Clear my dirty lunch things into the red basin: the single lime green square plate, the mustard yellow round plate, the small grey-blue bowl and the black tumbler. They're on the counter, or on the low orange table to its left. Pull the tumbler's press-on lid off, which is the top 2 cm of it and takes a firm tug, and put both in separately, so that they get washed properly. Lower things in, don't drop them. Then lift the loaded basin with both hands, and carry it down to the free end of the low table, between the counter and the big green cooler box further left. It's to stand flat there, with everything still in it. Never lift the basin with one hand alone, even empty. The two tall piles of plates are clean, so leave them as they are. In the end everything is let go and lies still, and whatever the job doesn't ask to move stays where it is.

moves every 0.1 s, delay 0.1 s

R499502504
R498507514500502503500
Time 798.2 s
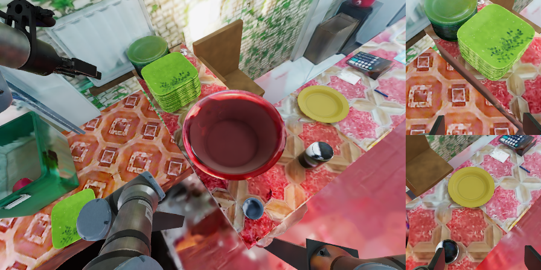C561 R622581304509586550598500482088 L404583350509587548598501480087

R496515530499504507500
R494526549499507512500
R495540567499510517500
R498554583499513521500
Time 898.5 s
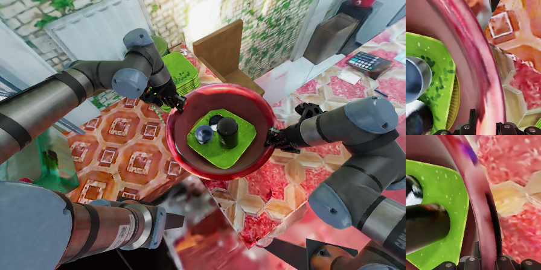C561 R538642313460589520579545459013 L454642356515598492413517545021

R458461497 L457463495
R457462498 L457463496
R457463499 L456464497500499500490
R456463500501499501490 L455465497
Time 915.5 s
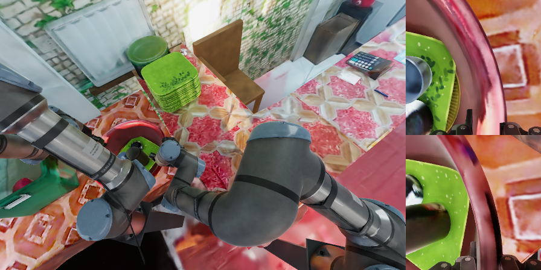C561 R418711322457589515584545471034 L330711352517598495407517532041

R500499500500500500527 L500500500500500500520
R500499500500500500513 L500500500500500500506
R500499500500500500509
R500492500 L500492500
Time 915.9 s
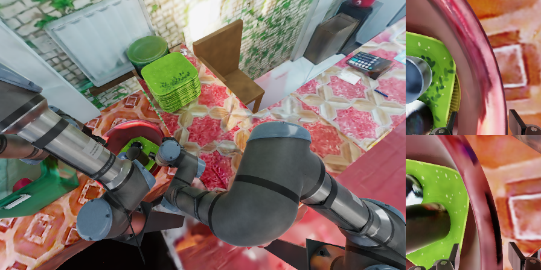C561 R418711322458589515584545471061 L330711352517598495407518532061

R500484500 L500484500
R500470500 L500470500
R500460500 L500459500
R500452500 L499450501
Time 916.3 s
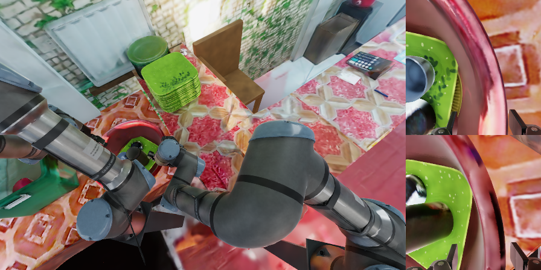C561 R418707322457589515584545471062 L330707352517598494407518532062

R500447500 L499445501
R500444500 L499443501
R501443500 L499442500
R501456500 L500455500
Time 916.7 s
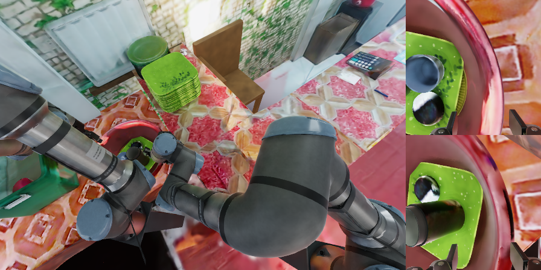C561 R418694322458589515584545471062 L330694352517598494407518532062

R500470500 L500469500
R500482500 L500482500
R500491500 L499490500
R500495500 L499495500
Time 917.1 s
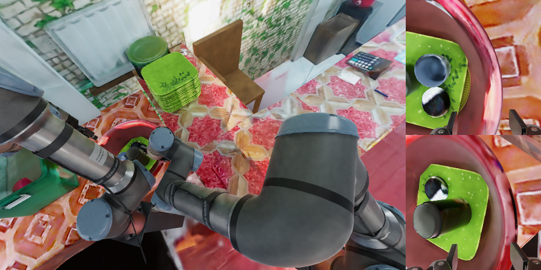C561 R418687322458589515584545470062 L330687352517598494407518532062

R500497500 L499497501
hold
hold
hold
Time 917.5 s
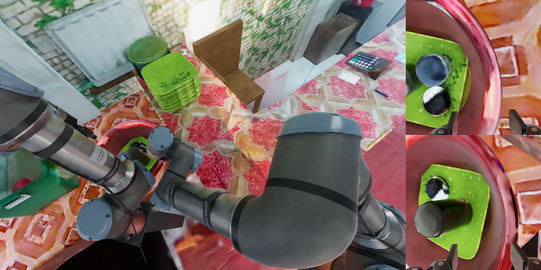C561 R418686322457589515584545471062 L329686353517598495407517532062

hold
hold
hold
hold
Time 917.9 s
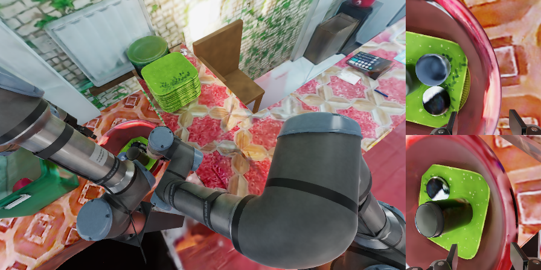C561 R418686322457589515584545471062 L329686353517598495407517532062

hold
hold
hold
hold
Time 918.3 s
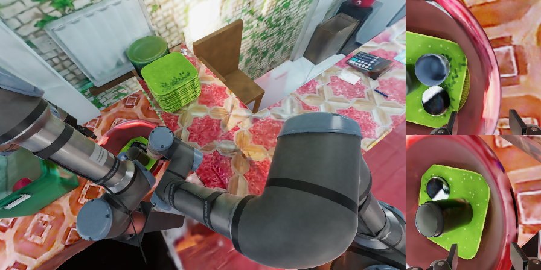C561 R418686322457589515584545471062 L329686353517598495407517532062

hold
hold
hold
hold
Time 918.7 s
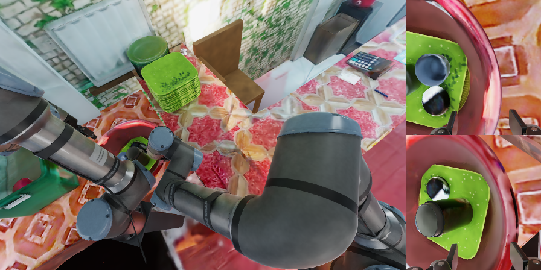C561 R418686322457589515584545471062 L329686353517598495407517532062

done
